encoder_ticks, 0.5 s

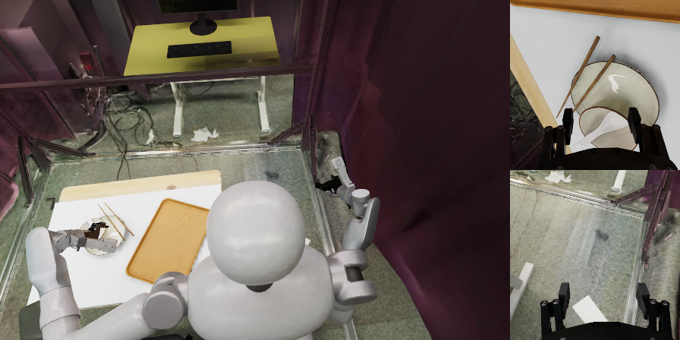R joints -2 9 25 -116 -27 53 61, 462 -329 162, 77 22 -60, 27 -96 -1, 69. L joints 49 69 -54 -87 14 -42 -68, 319 581 173, 40 -14 -90, -85 32 -43, 57. Camera -161 12 1260, 54 -4 -84, -11 -99 -2
2021,2153,2338,734,1742,2648,2746,69,2608,2831,1437,1058,2203,1573,1277,57

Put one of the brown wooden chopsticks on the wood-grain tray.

2021,2153,2338,734,1742,2648,2746,69,2673,3020,1573,1103,2272,1547,1442,19
